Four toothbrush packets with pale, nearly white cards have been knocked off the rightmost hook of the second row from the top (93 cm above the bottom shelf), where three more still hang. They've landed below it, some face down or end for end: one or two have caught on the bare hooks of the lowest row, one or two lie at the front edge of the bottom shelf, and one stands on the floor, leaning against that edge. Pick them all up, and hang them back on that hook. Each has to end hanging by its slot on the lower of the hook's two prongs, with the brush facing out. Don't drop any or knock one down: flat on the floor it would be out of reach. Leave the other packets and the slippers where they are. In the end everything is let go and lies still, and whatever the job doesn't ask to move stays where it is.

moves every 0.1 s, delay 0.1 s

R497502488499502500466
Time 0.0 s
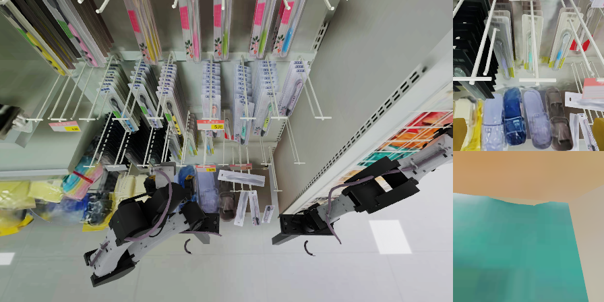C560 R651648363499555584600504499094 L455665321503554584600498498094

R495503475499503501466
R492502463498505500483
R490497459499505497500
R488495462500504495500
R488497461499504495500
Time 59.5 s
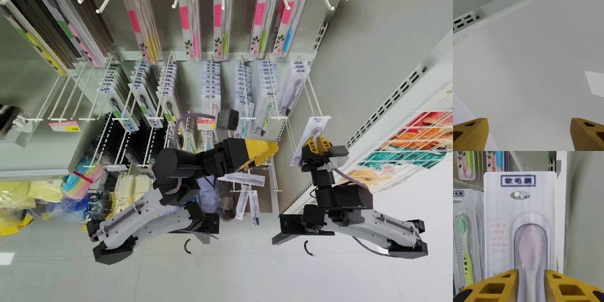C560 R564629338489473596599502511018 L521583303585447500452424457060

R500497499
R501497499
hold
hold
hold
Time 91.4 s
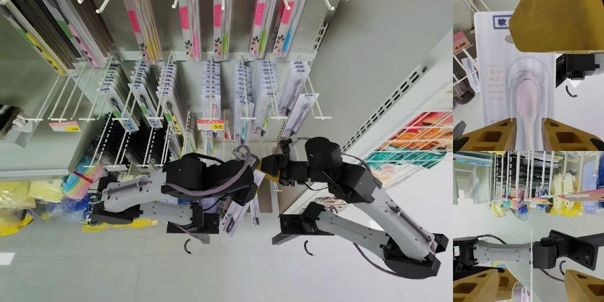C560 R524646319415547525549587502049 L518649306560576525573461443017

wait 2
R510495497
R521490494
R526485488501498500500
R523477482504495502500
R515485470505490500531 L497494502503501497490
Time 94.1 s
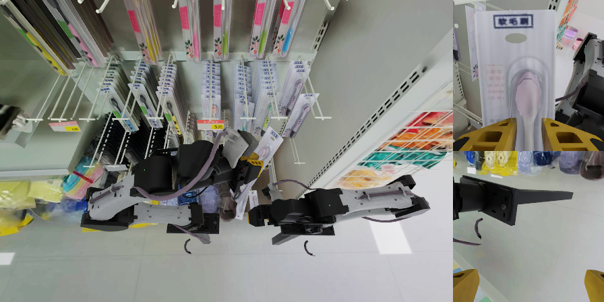C560 R526690291441580508580557516080 L522615312588529538545478413017

R504536503503507490500 L515482501511504497490
R502538504503507490500 L518477502512504495490
R502547503504507487500 L522471503513504493490
R506538502504505489500 L517481502510504497490
R506536503504505490500 L519482502510503497490
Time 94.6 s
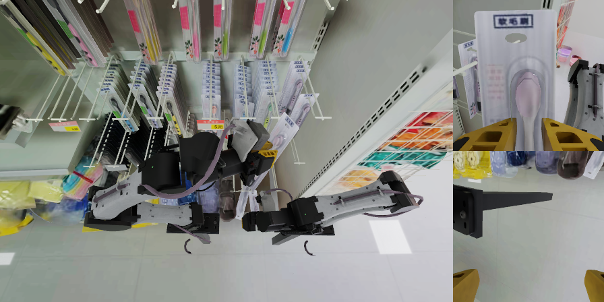C560 R525706290454588513589544512080 L528604314591515539541487410017

R505538503504505491500 L522476502511503494490
R505544503504506490500 L525471502512503492490
R510538504504505489500 L519482502509503496490
R511537505504505490500 L522483503509502495490
R507537505503504492500 L526478503510502492490
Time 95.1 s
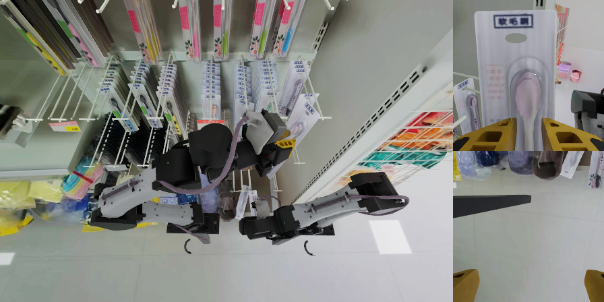C560 R525721290466593516594533509080 L536594316592501538538495408017

R511545506504504489500 L531475504510502491490
R514535506504503490500 L524487503508501495490
R514534507503504490500 L527488504507501494490
R512536508503505492500 L531487505507501492490
R515543510503505489500 L536485506507501490490
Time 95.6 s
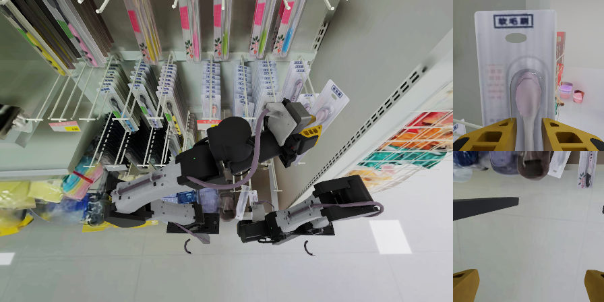C560 R524736290475595518597524506080 L548584318591482537538499407017

R517531509503504491500 L530497505505501496490
R517531510503504492500 L529500504504500496490
R513534509502504494500 L528494503504500491490
R519542511502505490500 L533494504504500489490
R518529509502504491500 L529506503502500496490
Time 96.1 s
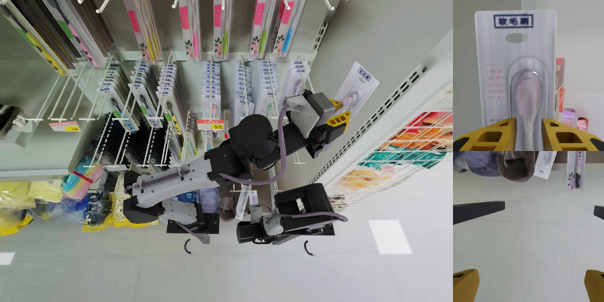C560 R527751292484597520599516503080 L559576320586464536538499408017

R514528506502504494500 L526510502501498498490
R507531503501504497500 L520503499501497495490
R513539504502504495500 L520500498502496493490
R514528504502503495500 L519506499501497497490
R513528503502503496500 L511510499500493501490
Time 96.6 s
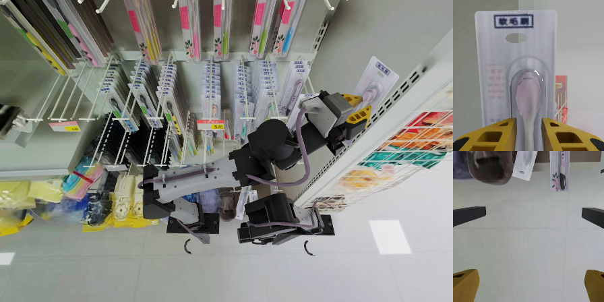C560 R532766293492597522600508500080 L567575321581454537540498409017

R510532502502503498500 L500508496500490501490
R514540503503503497500 L493506495500487501490
R516527503503502497500 L495509498500489502490
R517526504503502498500 L493524503497487504490
R516529506503502500500 L490538505495486505490
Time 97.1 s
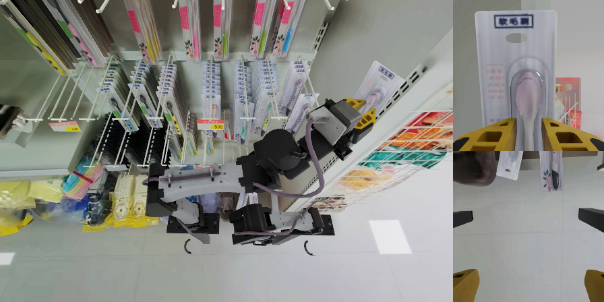C560 R535779294494597522600507497080 L567575320575452545550498414017

R523536508503502498500 L489547505493485507490
R528532512502502497500 L489550506492485508490
R528527515501502497500 L490551507491485507490
R528524517501502497500 L490553507490485507490
R522516512501501497500 L493542505492488506490
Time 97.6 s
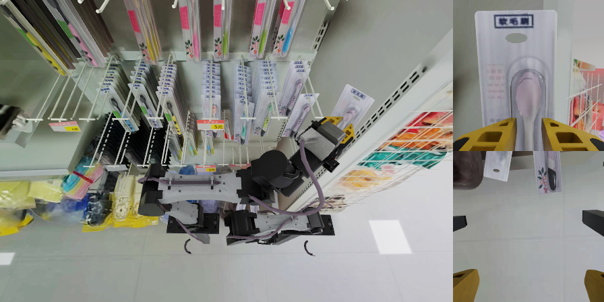C560 R541792296492597522599510493080 L563590321569461561564494424017

R521512513499500497500 L492543504492488506490
R519509516497500499500 L491545503492487505490
R526511520495501497500 L491554502491486507490
R528512518494498495500 L492558503491485509490
R522512516494496496500 L493560504490485510490
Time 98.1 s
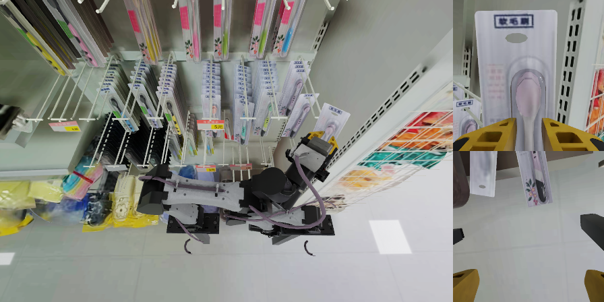C560 R548798304492598519598511485080 L560604322559470575576488436017

R514512513494494498500 L496559504491486510490
R507520516493494499500 L500558506491486510490
R505527519492494498500 L503556508492486510490
R503524515493494498500 L503546507494489508490
R502523513493493498500 L505537509495491506490
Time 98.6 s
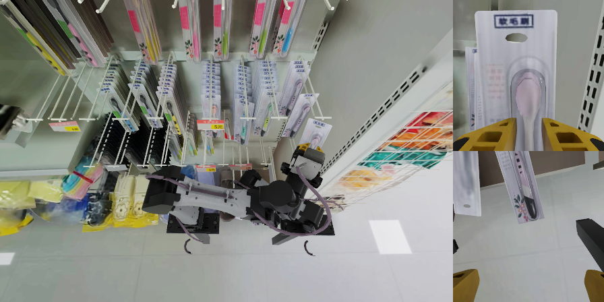C560 R551806314493599512597509479080 L558620325546483587587490452017

R501523510493493498500 L506528512496492504490
R501522511493495499500 L507523512497494504490
R502516507494495499500 L506517511498495503490
R503512502495496499500 L506508512498497501490
R504509499496496498500 L507503512
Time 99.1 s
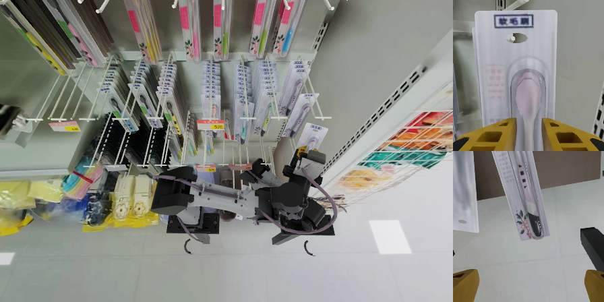C560 R549814321493600506598508482080 L560628329539489591592495460017

R505508497496498498500 L507502512499498499490
R506507497496498498500 L509502510
R506505495496499498500 L509503505
R507504495497499498500 L508502505
R507504494497499498500 L508501505
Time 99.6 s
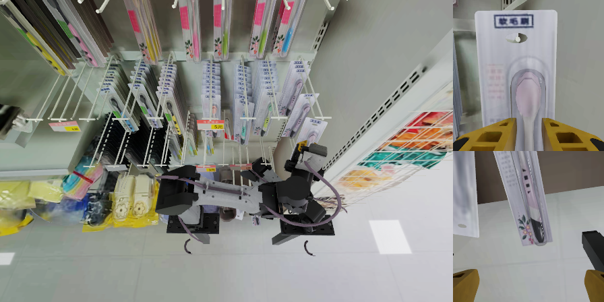C560 R549816323493600504598508484080 L561628333535490593593494464017

R507504495497499498500 L508501507
R507504495496499497500 L509501507
R507503494497499498500 L509502505500503499490
R506502494497500498500 L508503502500503499490
R507502493497500498500 L508504500500503500490
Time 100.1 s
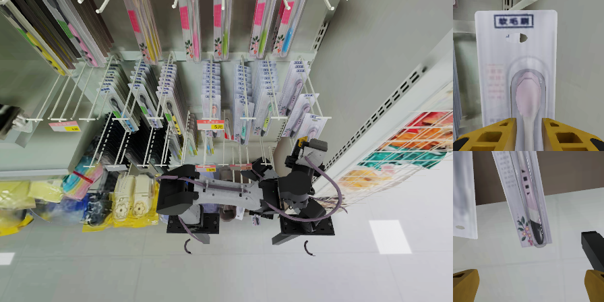C560 R549817323493600503598507484080 L561627336535489593593494464017

R507502493498500498500 L507503499
R507502493 L507504499
R506501493 L507504499
R504501495 L506503500
R502500497 L504502500
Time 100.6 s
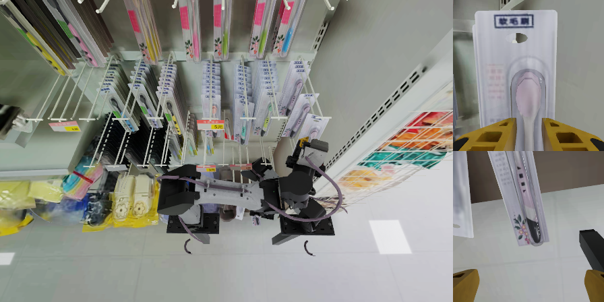C560 R550817323494600502598506484080 L562628336536490593593494463017

R502500498
R501500498
R501500498
hold
L499502502
L498505503499499501490
L498506505500499502490
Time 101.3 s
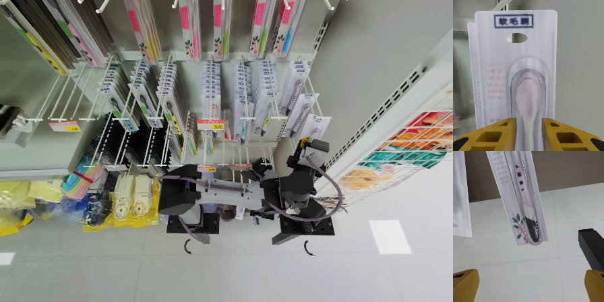C560 R550818322494600501599506484080 L563628336537490592592494462017

L498505506
L498504507
L498504508
L499504508
L499504508501501502490
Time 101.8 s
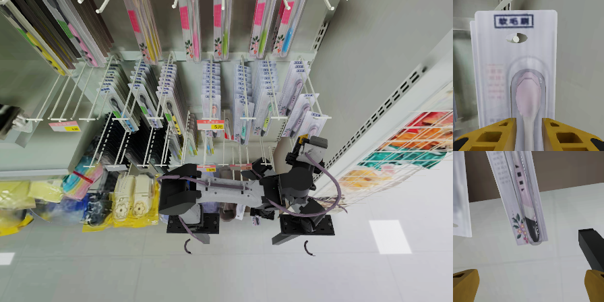C560 R550818322494600501599506484080 L563629339536490593593494463017

L500503507
L500502507
L500503504
L499503501
L499502499
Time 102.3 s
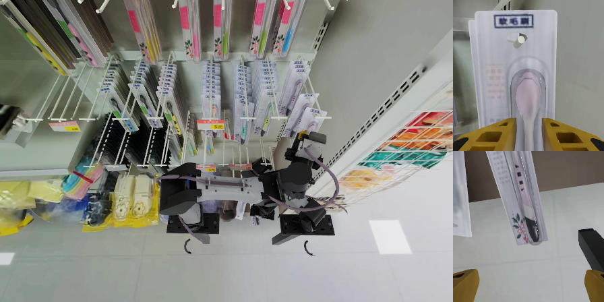C560 R550818322494600501599506484080 L563629342537490592593495463017

L499502499
L499502500
L498503500
L498502500
L498502500
L498502500
L498502500
L498502500
L498502500
L498502500
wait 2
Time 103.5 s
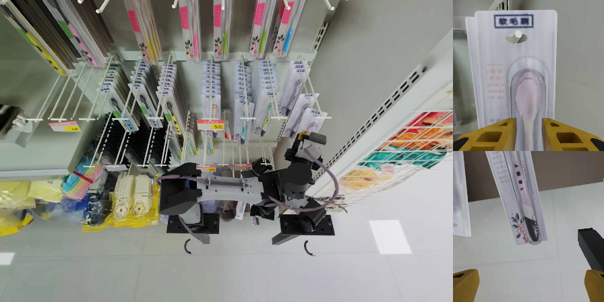C560 R550818322495600501599506484080 L563630342537490592593496462017

hold
hold
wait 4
R500504504499500500500 L501500503502499498490
R499508508498500500500 L502501507503497497490
R495511514498500501500 L503503511505496499490
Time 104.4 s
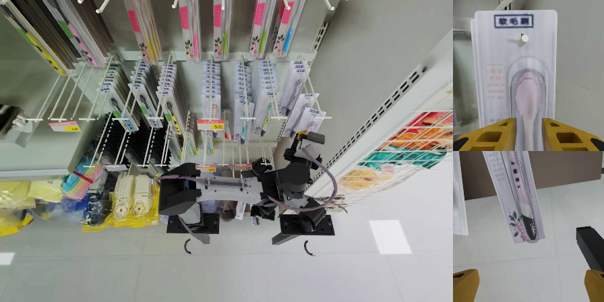C560 R551818321496600499598504483080 L562629342537488592592494462017

R490512520 L504505515507494502490
R489512521500499503500 L503506517507493504490
R491512519 L502506517507493506490
R492513520499499503500 L502506516507493506490
R491515521 L502506516507493506490
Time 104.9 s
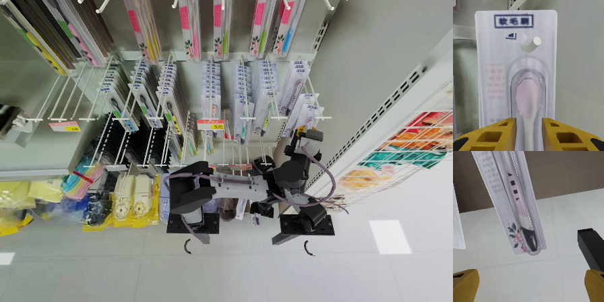C560 R551823325497600495598502481080 L562629348531479593594493467017

R488520528500499504500 L503506516506493506490
R485524532500499504500 L503506516506493505490
R483521539501500505500 L503506514505493504490
R479515546503500507500 L503506513504493504490
R478510550504501507500 L503504512503494504490
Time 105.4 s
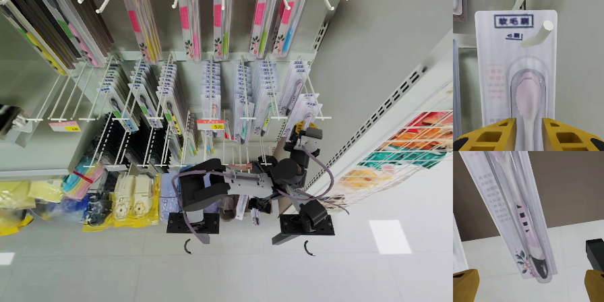C560 R548831334495599491598503478080 L562630353526472592596498473017

R483506537503500506500 L504502509502495503490
R484504536503500505500 L504500508501495502490
R484503537502500505500 L505500509501495501490
R481502546503501506500 L505501510500495501490
R482500543504501506500 L505501508500495500490
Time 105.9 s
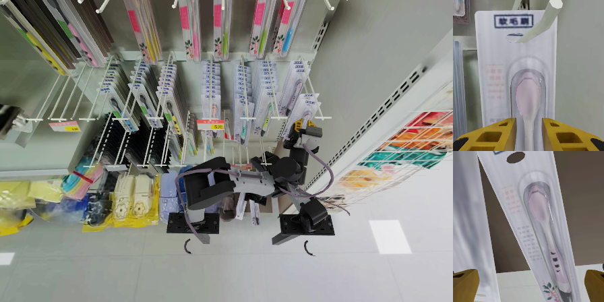C560 R543833348490599492597508475080 L562630356522470593597501477017

R482499544504501506500 L504500507500496500490
R484499541503500505500 L505501506500496500490
R484499541503501506500 L504500506500496500490
R487498535504500505500 L505501505500497500490
R488499530504500505500 L505501504500497501534
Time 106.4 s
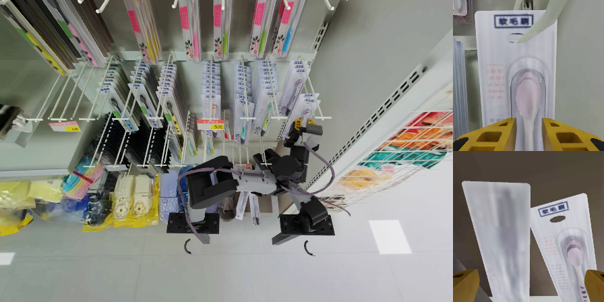C560 R537833362484599494595513472080 L562630357520470593598501479017

R489501525503500504500 L505501503500497500534
R490502522502500504500 L505501503500498500521
R491500522503500503500 L505501503
R492499521503500503500 L504501502
R492499520503500503500 L502500501
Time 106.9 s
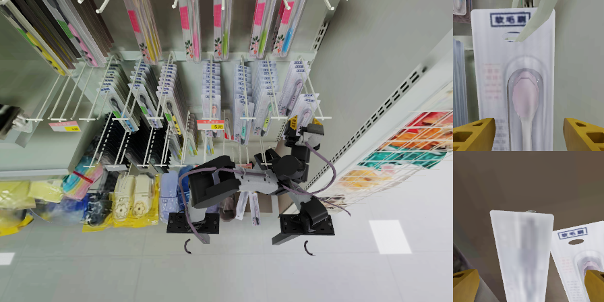C560 R534834369482598495594516472080 L562631358519470593598501481050

R492501518503500503500
R492502517504500503500
R491502516504500502500
R492500514503500502500
R493499514503500502500
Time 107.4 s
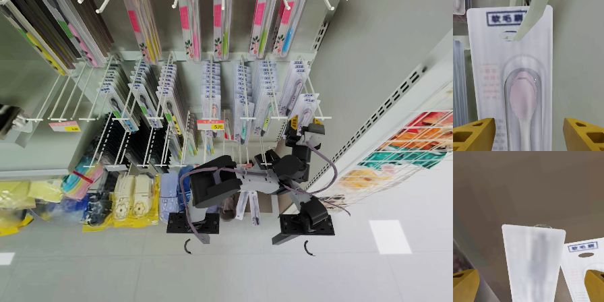C560 R533835371480598496594518472080 L563631358518470594598501481050

R494498512503500502500
R495498511
R495498509
R495498509
R496498508
R497499506
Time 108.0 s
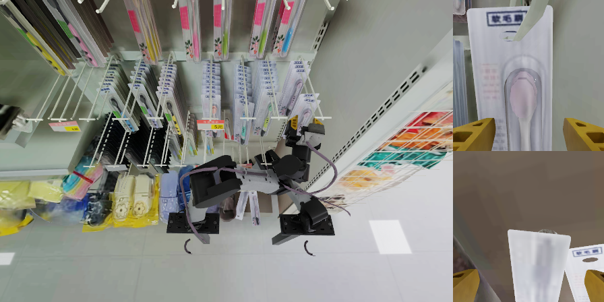C560 R532835373480598497594519472080 L563631358518470594598501481050

R498499503
R499500502
hold
hold
hold
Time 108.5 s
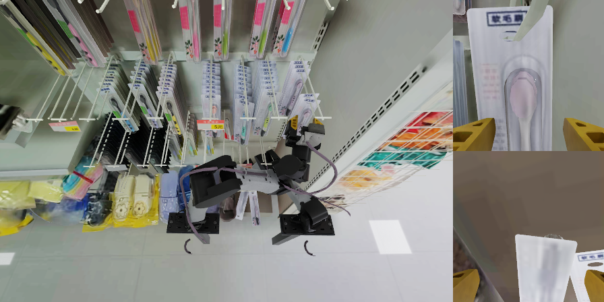C560 R531835374479598498594520472080 L563631358518470594598501481050

hold
R503505497501502496514 L499501490499501500500
R505509496502504492514 L498502480498502500500
R507511495503505490507 L497503473497502501500
R506510496504504489500 L495504471497503502500
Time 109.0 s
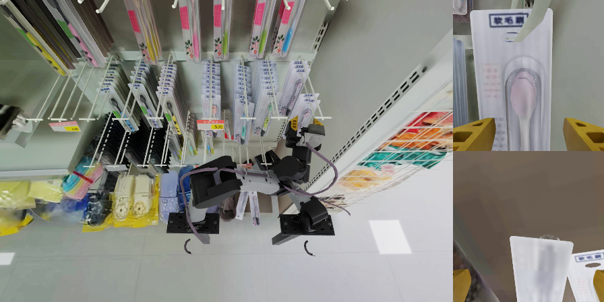C560 R532836373481598499594518470093 L563631356518470594598500481050

R504508497504503490500 L491503474497502502500
R503505501504503492500 L488500481
R503504503504503493500 L489499484
R503503502504503494500 L490501486499501502500
R503503500503502494500 L491502486499501502500
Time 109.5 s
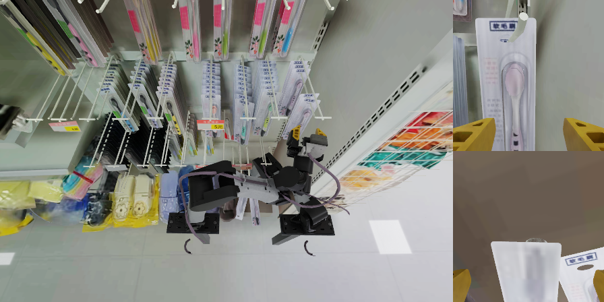C560 R534839372490599502594510466093 L563631348521472594598499478050

R503504499503501494500 L491501486499501502500
R502504499503501494500 L491500486499501502500
R502503500503501495500 L491500489
R502503500503501494500 L491499492
R502503500503502494500 L491499495
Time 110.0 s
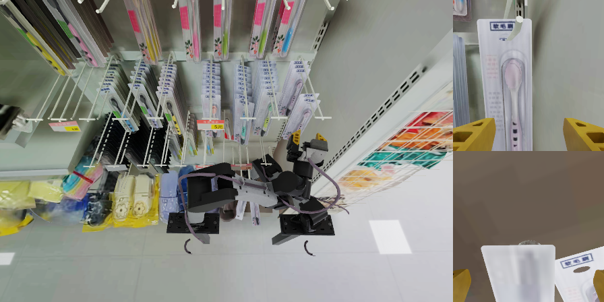C560 R535841371494600504593507465093 L563632345522473594597500477050

R501502500503501495500 L492500495
R501501500502501496500 L492500495
R501500500502500497500 L494499496
R501500501502500497500 L497499498
R501500500501500497500
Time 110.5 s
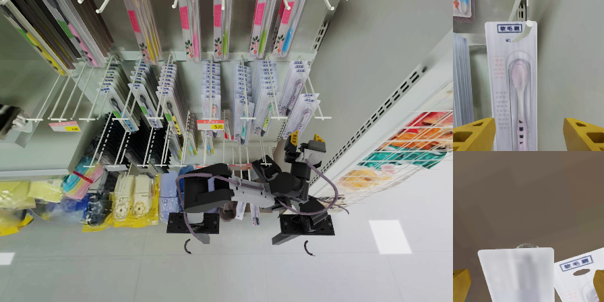C560 R535842371496600505593505463093 L561632344523474594597500477050

R501500500501500497500
hold
hold
hold
R498499500
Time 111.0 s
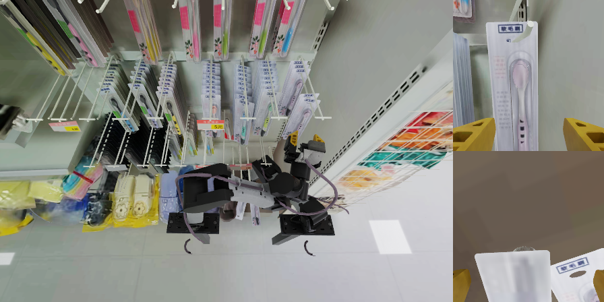C560 R536842372499600506593504463093 L561632343523474594597501477050

R497499500
R497499500
R497500500
R497502500
R497503500
R498503500501499501500
R499503499
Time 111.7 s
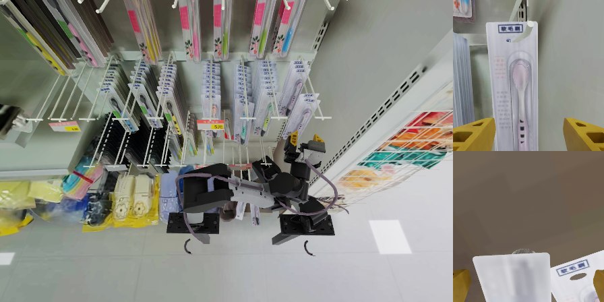C560 R536842372499600507593503463093 L561632343523474594597501477050

R499503499
R500504499501499501500
R500504500
R500503501
R500503503502500502500
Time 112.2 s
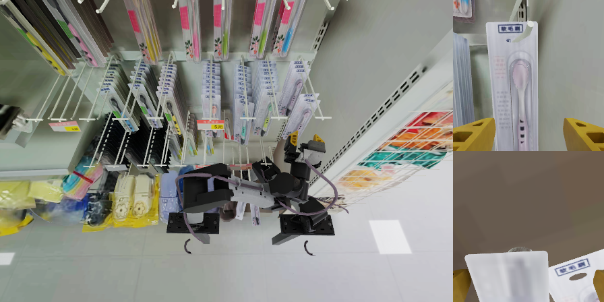C560 R536844370499600506593503464093 L561632343523474594597501477050

R500502504
R500501504
R501501503
R501501503
R501501503
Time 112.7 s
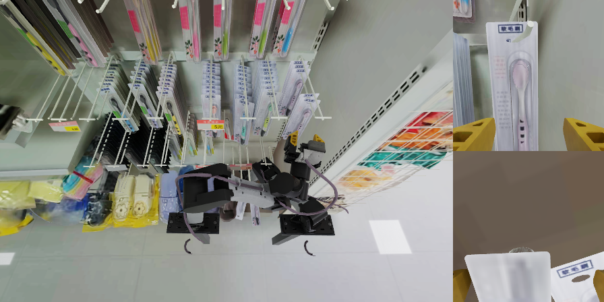C560 R535844370499600507593504464093 L561632343523474594597501477050

R502501502
R502501501
R503501500
R503501500
R503501499
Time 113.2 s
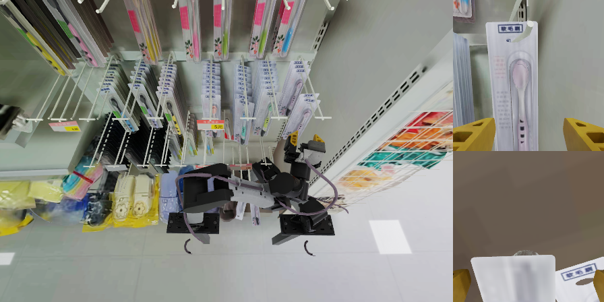C560 R535844371498600509593505464093 L561632343523474594597501477050

R503501498
R502501498
R502501498
R503502497
R504503496
R504503496
R504503495
R504503494499500499494
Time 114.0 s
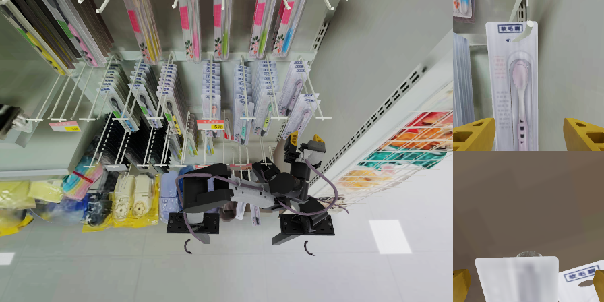C560 R534844372497600509593506464093 L561632343523474594597501477050

R504503494499500499494
R504503494499500499488
R504503494499500499488
R504503494499500499488
R504502495499500499488
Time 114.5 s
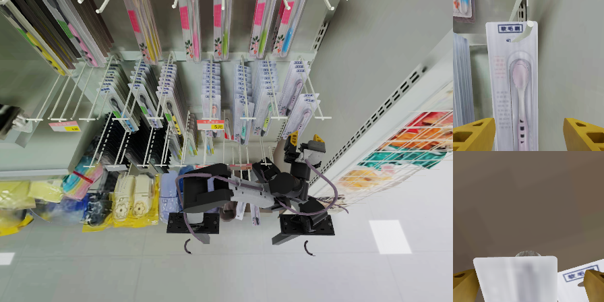C560 R535844371497600509593506464075 L561632343523474594597501477050

R503502496499500499488
R502502497499500499488
R502502498500500500488
R501501499500500500488
R502501498500500499488
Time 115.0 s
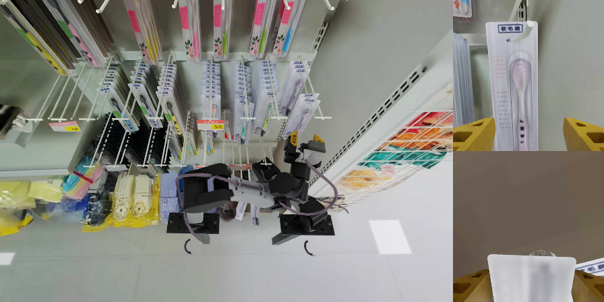C560 R535844371497600508593505464056 L561632343523474594597501477050

R502501498500500499494
R502501498500500500494
R502502498500500500494
R502501498500500499504
R502501498
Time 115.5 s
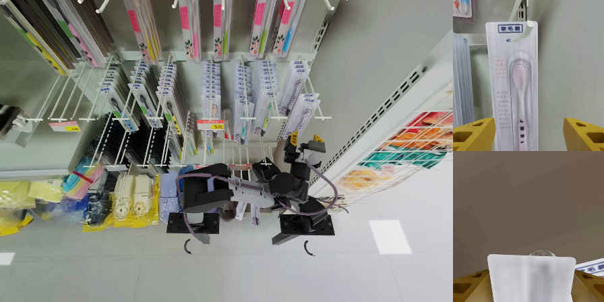C560 R535844371497600509593506464055 L561632343523474594597501477050

R502501498
R502501498
R502501498
R502501498
R502501498
R502501498
R501501498
R501501498
R502501498
R502501499
R502500499499498500500
R502499499498495500500
R501497498497491501500
R501494499497487502500
R500491500496486503500
R498488502495486504500
R494485504495486506500
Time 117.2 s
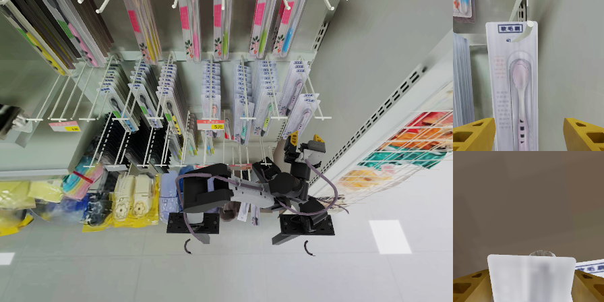C560 R537844369498600507597504475056 L561632343523474594597501477050

R492482506495487506500
R488480509495487507500
R484477514496488508500
R481475519498490509500
R479474523499491510500
